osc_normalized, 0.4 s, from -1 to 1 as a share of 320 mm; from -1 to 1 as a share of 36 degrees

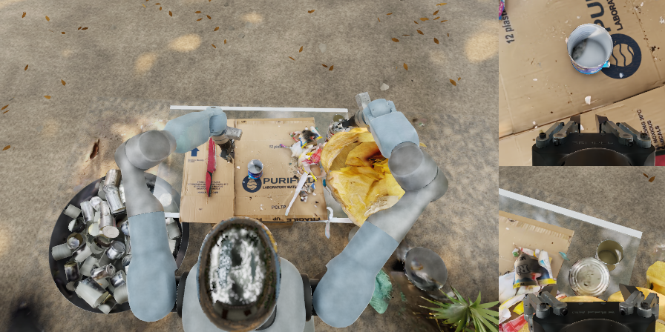R 700 -393 600, 41 15 -90, 34 -94 0, 90. L 570 86 519, -4 -16 -99, -96 27 -1, 23. Camera -26 -28 1692, 43 3 -90, 2 -100 -2

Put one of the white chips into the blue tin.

[0.000, 0.000, 0.000, 0.000, 0.000, 0.000, -0.74, -0.010, -0.033, -0.035, 0.001, 0.000, 0.001, 0.59]
